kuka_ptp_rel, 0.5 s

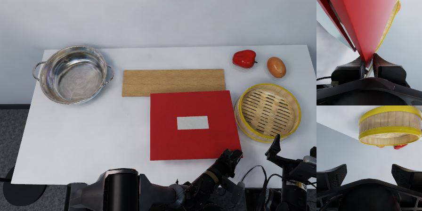R joints -24 1 1 9 20 -9, 169 -360 155, 89 -35 -29, 37 93 -1, 98. L joints -88 120 -60 -52 -46 97, 147 -203 90, 59 -73 -35, 50 -1 87, 12. Camera 10 15 854, 38 6 -92, 2 -100 -5

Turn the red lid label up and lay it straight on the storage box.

R: GRIP(99.0)
L: PTP_REL {A1 -0.21, A2 0.15, A3 -0.05, A4 0.08, A5 -0.48, A6 -0.42}
L: GRIP(8.7)
